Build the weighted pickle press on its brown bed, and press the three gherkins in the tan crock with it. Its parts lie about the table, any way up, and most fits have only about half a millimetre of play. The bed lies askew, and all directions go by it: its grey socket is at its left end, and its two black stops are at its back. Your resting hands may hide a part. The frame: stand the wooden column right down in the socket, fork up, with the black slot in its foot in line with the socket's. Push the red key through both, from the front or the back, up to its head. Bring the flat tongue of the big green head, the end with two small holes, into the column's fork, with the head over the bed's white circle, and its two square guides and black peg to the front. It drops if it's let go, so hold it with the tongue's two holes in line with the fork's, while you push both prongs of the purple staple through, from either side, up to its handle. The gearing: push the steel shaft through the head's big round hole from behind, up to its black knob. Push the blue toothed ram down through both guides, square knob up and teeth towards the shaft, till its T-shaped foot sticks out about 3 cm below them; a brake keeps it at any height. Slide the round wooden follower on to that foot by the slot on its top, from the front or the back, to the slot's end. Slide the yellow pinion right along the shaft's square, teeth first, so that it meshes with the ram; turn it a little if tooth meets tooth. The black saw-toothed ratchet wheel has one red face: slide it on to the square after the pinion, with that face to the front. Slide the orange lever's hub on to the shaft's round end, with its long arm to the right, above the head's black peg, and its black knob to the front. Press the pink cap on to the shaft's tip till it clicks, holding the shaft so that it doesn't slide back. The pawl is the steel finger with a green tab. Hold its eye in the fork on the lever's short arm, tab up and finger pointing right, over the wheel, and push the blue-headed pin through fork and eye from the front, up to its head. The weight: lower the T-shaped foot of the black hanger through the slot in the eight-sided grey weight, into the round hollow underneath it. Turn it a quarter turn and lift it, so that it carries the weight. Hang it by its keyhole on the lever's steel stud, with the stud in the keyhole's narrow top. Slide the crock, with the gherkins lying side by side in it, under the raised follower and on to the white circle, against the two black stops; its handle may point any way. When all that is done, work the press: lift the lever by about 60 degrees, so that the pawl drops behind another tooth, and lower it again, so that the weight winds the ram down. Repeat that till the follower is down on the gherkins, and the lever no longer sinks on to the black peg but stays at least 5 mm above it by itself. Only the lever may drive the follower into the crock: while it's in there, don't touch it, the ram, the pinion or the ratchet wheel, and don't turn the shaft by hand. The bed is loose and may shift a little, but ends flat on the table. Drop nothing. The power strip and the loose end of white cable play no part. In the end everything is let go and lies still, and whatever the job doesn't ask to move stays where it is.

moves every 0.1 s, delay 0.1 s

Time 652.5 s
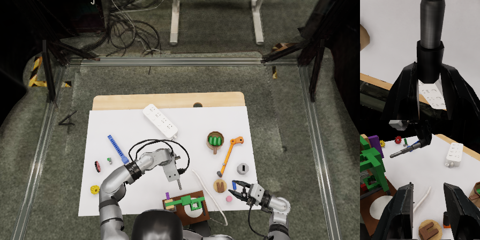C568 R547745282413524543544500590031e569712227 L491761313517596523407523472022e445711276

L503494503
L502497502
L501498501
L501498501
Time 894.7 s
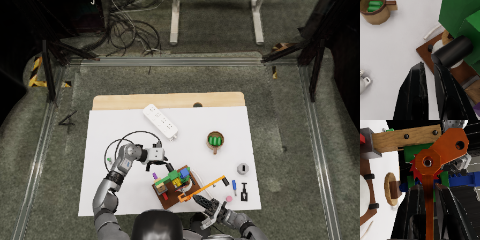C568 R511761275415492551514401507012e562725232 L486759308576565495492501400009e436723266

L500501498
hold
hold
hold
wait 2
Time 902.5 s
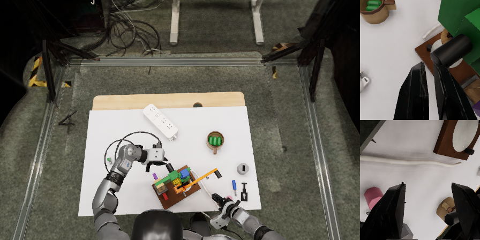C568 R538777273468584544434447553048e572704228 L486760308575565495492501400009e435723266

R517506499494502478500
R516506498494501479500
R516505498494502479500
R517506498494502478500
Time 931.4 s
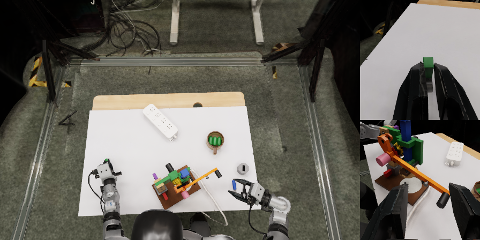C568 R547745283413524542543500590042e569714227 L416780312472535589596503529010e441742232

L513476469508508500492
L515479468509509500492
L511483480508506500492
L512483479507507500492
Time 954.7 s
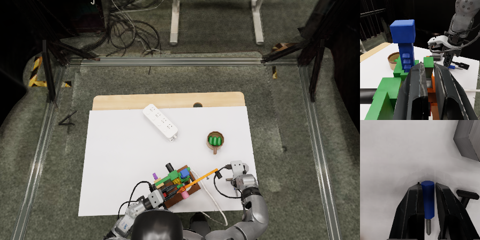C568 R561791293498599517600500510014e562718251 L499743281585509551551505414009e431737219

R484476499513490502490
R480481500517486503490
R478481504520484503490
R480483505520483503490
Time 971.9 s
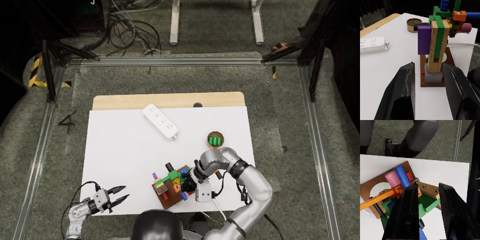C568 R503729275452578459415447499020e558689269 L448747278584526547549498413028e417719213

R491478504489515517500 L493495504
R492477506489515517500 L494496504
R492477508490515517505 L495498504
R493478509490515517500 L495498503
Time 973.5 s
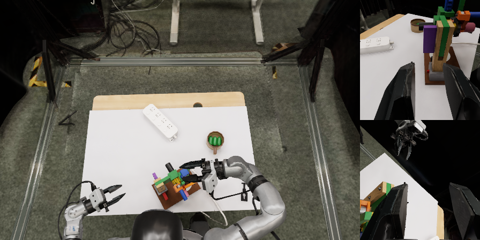C568 R501715289402517495485431570043e566694258 L446746279584525548550499413028e417720213

R504494512497509508500
R503493511498508508500
R504495510497508508500
R504496510497508508500
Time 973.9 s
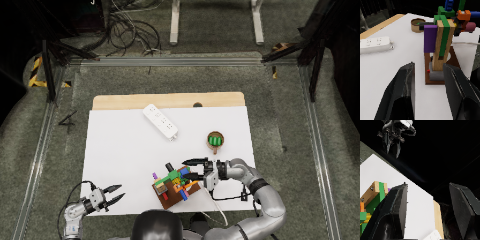C568 R502716292401511504496433574043e567696256 L446746279584525548550500413028e417720213

R503495507498505506500
R502494504500503504500
R501494503501501503500
R501495502
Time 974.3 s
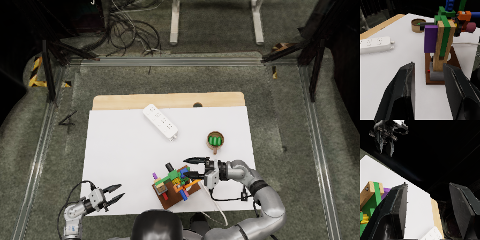C568 R502716293401508508501435576043e567697256 L446746279584525549550500414028e417720213

R501495502
R501495501
R501495502
R501495502
R500495502
R500495502
R500495502
R500495502
R500495502
R501495502
R501495502
R500495502
R500495502
R501495502
R501495502
R500495502
R500495501
R500495501
R501495502
R501495502
R501495502
R501495502
R505498508497507506506
R509500514493513510506
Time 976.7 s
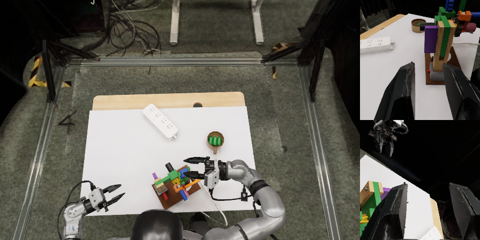C568 R502716293401507509502435576046e567698255 L446746279584525549550500414028e417720213

R513503517491517513506
R515505518491518514500
R517509517490519513500
R519511516490519513500
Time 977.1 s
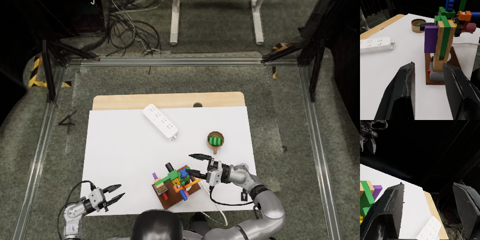C568 R507719299404497529526446580051e568701253 L446746279584525549550500414028e417720213

R521514514490519512500
R522516513490518512500
R524518511490518511500
R525520510490519510500
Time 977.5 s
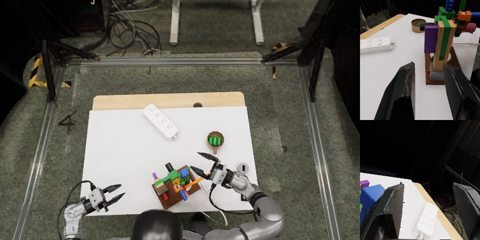C568 R513726303413491549548461578051e568706250 L446746279584525549550500414028e417720213

R528523506489519509500
R529525504489519509500
R530528501488519509500
R530529499488519508500
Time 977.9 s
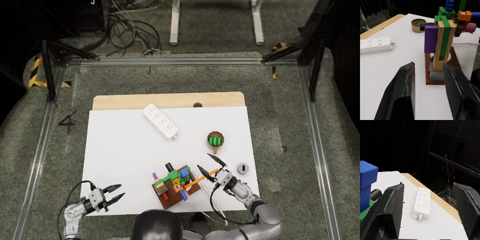C568 R522735304427492568568477570051e568710246 L446746279584525549550500414028e417720213

R531530495488519507500e499514481
R531531492488518506500e498513480
R523521495493513504500
R523519494493512502500
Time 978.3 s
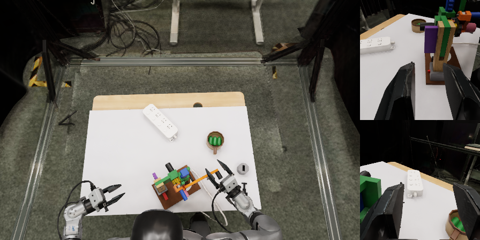C568 R531745302442499582581491558051e567714240 L446746279584525549550500414028e417720213

R525524489492514503500
R523523488492513503500
R523524486491513502500
R525526483490513502500
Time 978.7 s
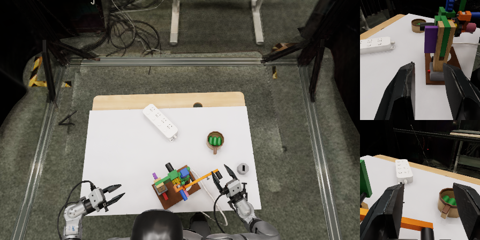C568 R538752300454505589589497546051e567717237 L446746279584525549550500414028e417720213

R523526481490512502500
R523526480491512502500
R524527477490512501500
R524527476490512500500
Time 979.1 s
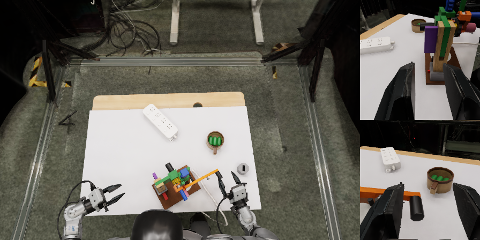C568 R546761294467515593594503533051e566718233 L446746279584525549550500414028e417720213

R524526474490512500500
R523527471489512499500
R523528469489512499500
R523527468489512499500e494505480
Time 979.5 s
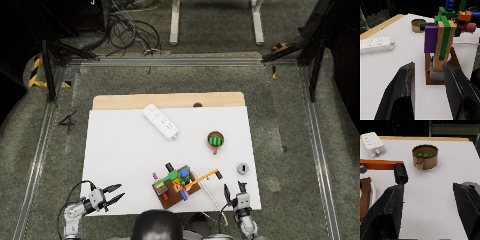C568 R554769286480526595598505519051e565720228 L446746279584525549550500414028e417720213

R523527466489512498500
R523526466489512498500
R517519475492508498500
R516519474492508498500
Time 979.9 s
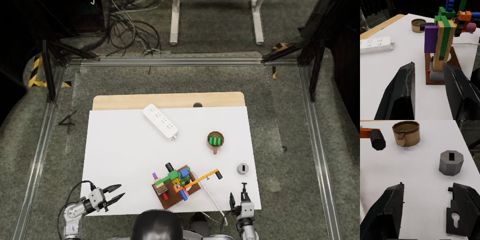C568 R561777278493535593600505506051e563722223 L446746279584525549550500414028e417720213

R515519472492508497500
R515521470491508497500
R514518473492507498500
R512515476493505498500
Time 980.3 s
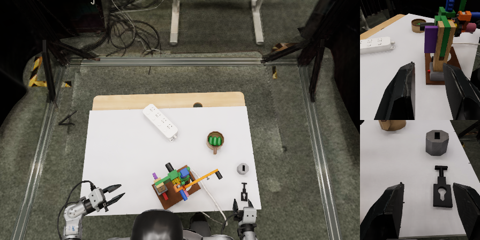C568 R565782272501541591600503497051e561724220 L446746279584525549550500414028e417720213

R509514482494505498500
R507513487495503498500
R506513490495503499500
R506511491496502499500
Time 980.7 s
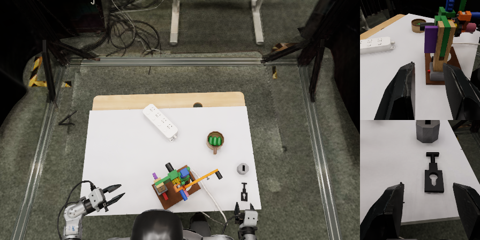C568 R567786270505544589600502493051e559726220 L446746279584525549550500414028e417720213

R505511491496502499500
R505511491496502499500
R505511491496502498500
R504508491496502498500
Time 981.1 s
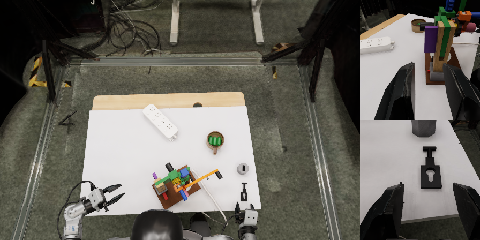C568 R568789270507546588600501491051e557727220 L446746279584525549550500414028e417720213

R503506490497501499500
R502503491
R501503491
R501503491
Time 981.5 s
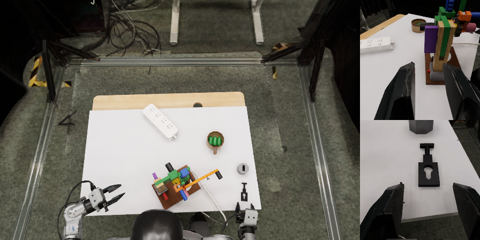C568 R569789270508547588599501490051e557728220 L446746279584525549550500414028e417720213

R501502491
R502502491
R501502491
R501503491
R501503491
R501503491
R501503491
R501502491
R501502492
R500502492
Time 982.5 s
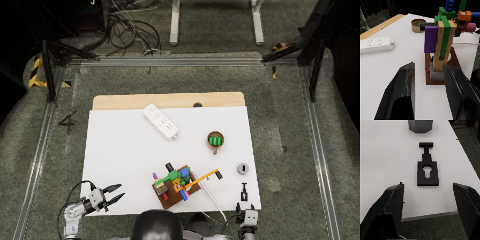C568 R569790270509547588599501490051e556728220 L446746279584525549550500414028e417720213

R501502493
R500502493
R500502493
R500502493
R500502493
R500502493
R500502493
R500502493
R500502493
R500502493
R500502493
R501504495
R501507496
R502508499
R503507502
R505505503
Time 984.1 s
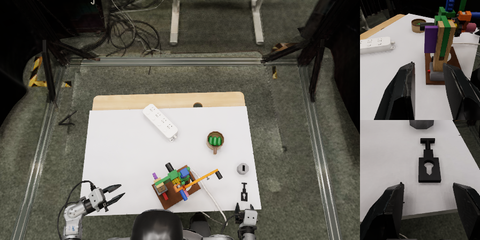C568 R569792270508547588600501490051e555730221 L446746279584525549550500414028e417720213

R504505503
R503504502
R503505502
R503505503
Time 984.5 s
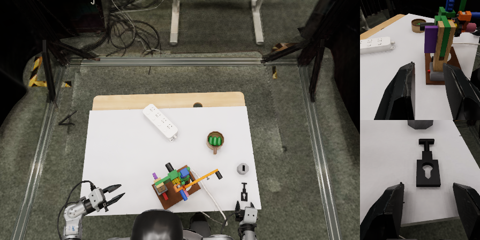C568 R569793272508548588600501490051e553732223 L446746279584525549550500414028e417720213

R503506503
R503503502
R503502499
R502501498
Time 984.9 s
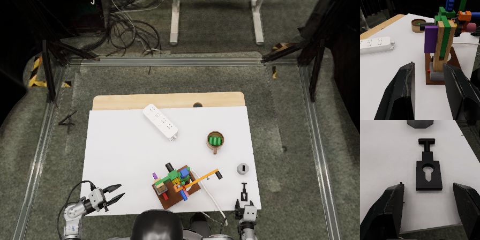C568 R569794274508548587600501490051e551733224 L446746279584525549550500414028e417720213

R502501498
R501501498
R501501498
R501501498
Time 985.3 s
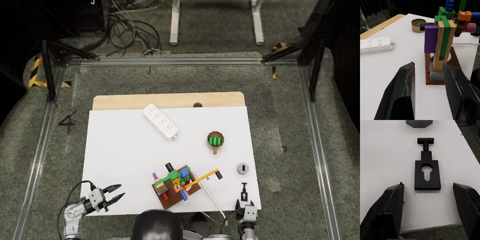C568 R570794273508548587600501490051e551733224 L446746279584525549550500414028e417720213

R500501498
R501501497
R501501497
R501501498
R501501498
R501501498
R501501497
R500501497
R500501498
hold
hold
R500501498
R500501498
hold
R500501498
R500501498
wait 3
R499500501
R500500502
R499500502
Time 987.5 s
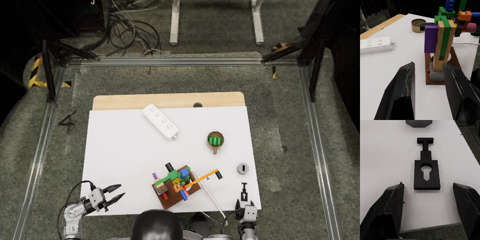C568 R570794273509548587599500490051e551733224 L446746279584525549550500414028e417720213

hold
R499500501499499500460
R500500501499499500460
R499500500499499500461
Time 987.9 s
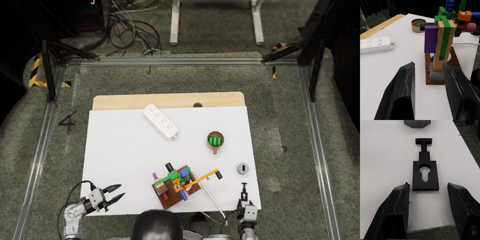C568 R571794274510548587599500489028e552733225 L446746279584525549550500414028e417720213

R498500500500499500473
R498500501500499500473
R499500500500499500473
hold
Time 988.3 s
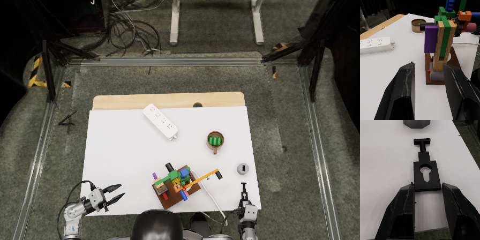C568 R570794274510548587599500489028e552732225 L446746279584525549550500414028e417720213

hold
hold
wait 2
R500491501
R499483501
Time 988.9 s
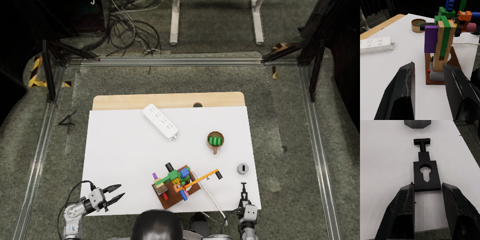C568 R571793274510548587599500489028e555730224 L446746279584525549550500414028e417720213

R495475499498497499490
R489473498496495499490
R489473497492491495490
R488475496488488493490
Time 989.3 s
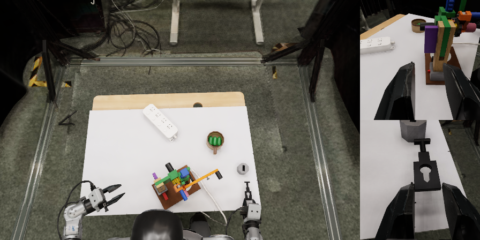C568 R573783274509552585600493494028e565718225 L446746279584525549550500414028e417720213

R489479496485487492490
R490480497485487491490
R490483499485487491490
R492484498485487490490
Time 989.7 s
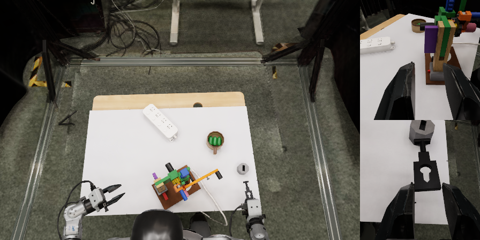C568 R572775273505564576597479511028e572703230 L446746279584525549550500414028e417720213

R494485499484487489490
R494486499484487489490
R495487501484487489490
R495488501484487489490
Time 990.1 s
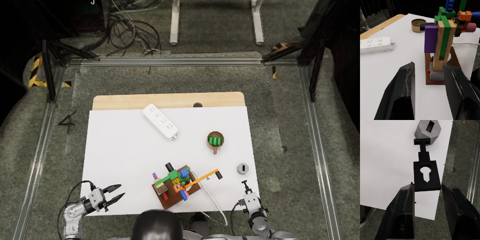C568 R571769274504576565590469530028e573690235 L446746279584525549550500414028e417720213

R496488504484487489490
R496488506485487489490
R498489508485487488490
R499489509485487488490
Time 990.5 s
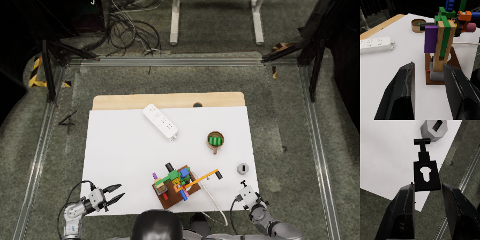C568 R571765276507586551579464549028e571682237 L446746279584525549550500414028e417720213

R500489512485486487490
R501489513486486487490
R502490515486486486490
R501490517486486486490
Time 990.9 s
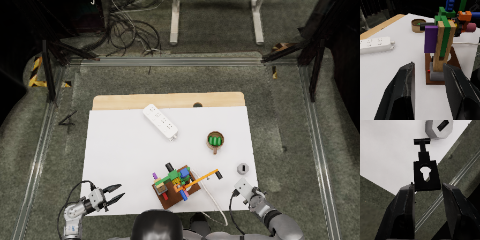C568 R571763280512592536565465567028e571682239 L446746279584525549550500414028e417720213

R502490519486486486490
R505489521487487485490
R507490523488487485490
R508490524488487484490
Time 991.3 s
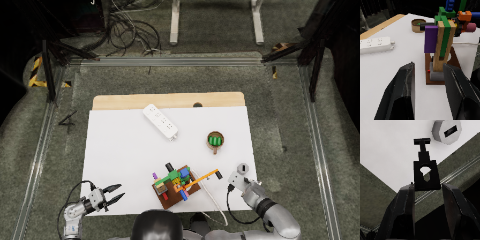C568 R568761286519596522548471583028e571688245 L446746279584525549550500414028e417720213

R510491525488488484490
R510493525488488484490
R510495526488488484490
R509496527488487485490
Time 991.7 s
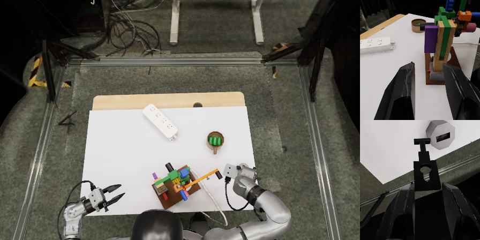C568 R569761294531594511529480593028e567694255 L446746279584525549550500414028e417720213

R508497528489488486490
R508497526490489487490
R506497523492491490490
R505499519496494493490e489509513
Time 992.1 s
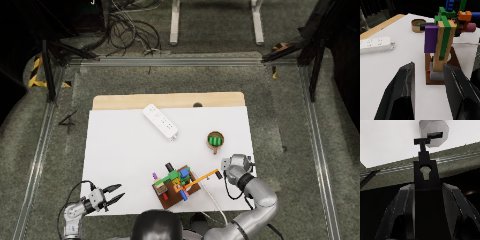C568 R570762301543590502514491599028e562697264 L446746279584525549550500414028e417720213

R503501516499496495490e492509508
R501500516501496497490
R500498517502497498490
R500499515501497498490
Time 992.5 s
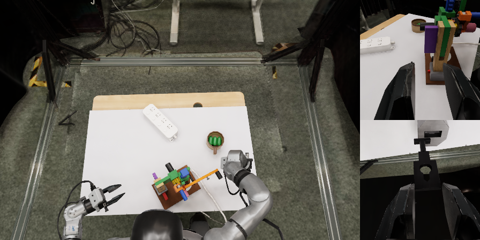C568 R571764303547588500510495599028e559700267 L446746279584525549550500414028e417720213

R499500515501497498490
R500499514501497498490
R500496513502498498490
R500494511503498499490
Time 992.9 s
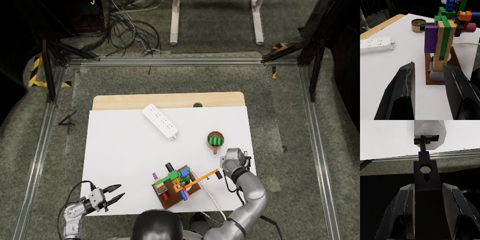C568 R571767305549587499508497600028e557702268 L446746279584525549550500414028e417720213

R499493510503499499490
R498492510504499500490
R499492510504499499490
R499492510504499500490
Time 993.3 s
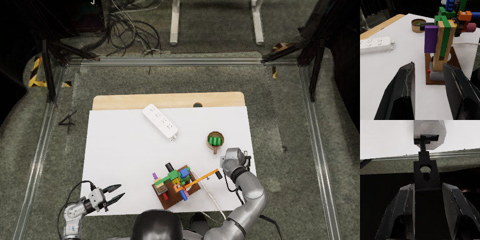C568 R571767305549587499508497600028e556702269 L446746279584525549550500414028e417720213

R499492510503499500490
R498493510503498500490
R498493510503499500490
R498493510504499500490
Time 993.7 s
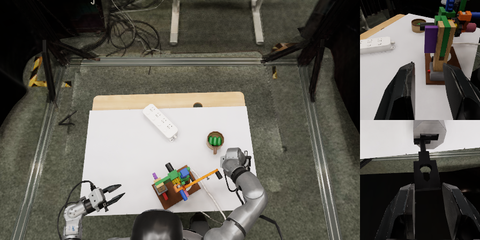C568 R571767305549587499508497600028e556702269 L446746279584525549550500414028e417720213

R498492510504499500490
R498492509504499500490
R498492509503499500490
R498493509503499500490
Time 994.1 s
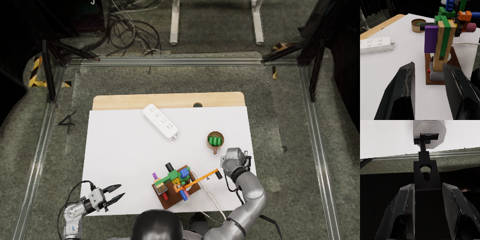C568 R572767305550587499508497600028e556702269 L446746279584525549550500414028e417720213

R497493510503499500490
R497493510504498500490
R497493510504499500490
R498492510504499500490
R498492509503499500490
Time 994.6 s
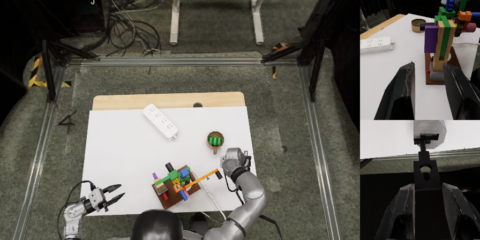C568 R571767305550587498508497600028e556702269 L446746279584525549550500414028e417720213

R497493509503498500490
R497493510503498500490
R498493510504499500490
R498493510504499500490
R498493510504499500490
R498493509503499500490
R497495509503500500490
R497497509503502499490
R498497509503501499490
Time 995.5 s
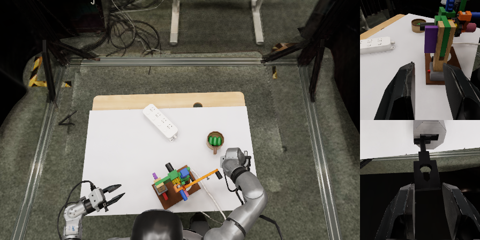C568 R571767305550587498508497600028e556702269 L446746279584525549550500414028e417720213

R499495509503501499490
R500494507503500500490
R499494507503500500490
R498494507503499500490
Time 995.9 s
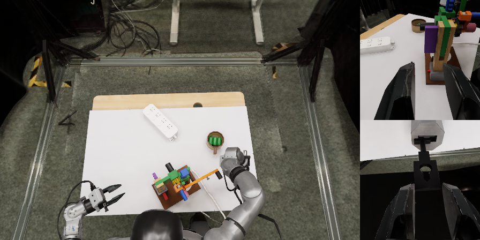C568 R571767306550586498510497599028e555703269 L446746279584525549550500414028e417720213

R498494508
R498494508
R499494508
R498494508
R498494508
R498494508
R499494508
R498494508
R498495507
R499495507
R499495507
R498495507
R499495506
R498495507
R499495507
R498495506
R498495507
R498495507
R499495507
R499495507
R498496507502500500490
R498497506
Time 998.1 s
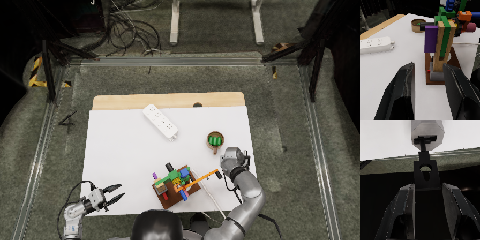C568 R571767306550586498510496599028e555703269 L446746279584525549550500414028e417720213

R498496506
R498496506
R498496506
R498496506
R498496506
R499496506
R499496506
R498496506
R498496506
R498496506
R498496506
R498496506
R498496506
R499496506
